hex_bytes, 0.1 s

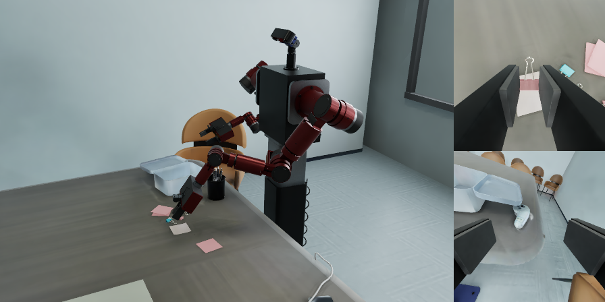R -121 751 2263, -87 38 -31, -43 -27 86, 78. L -198 815 1504, -56 83 -5, -16 -5 99, 19. Camera 890, 0 34 94, 100 0 0

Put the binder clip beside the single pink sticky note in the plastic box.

80080080080080080001988AA8C82470A8378F2FFF
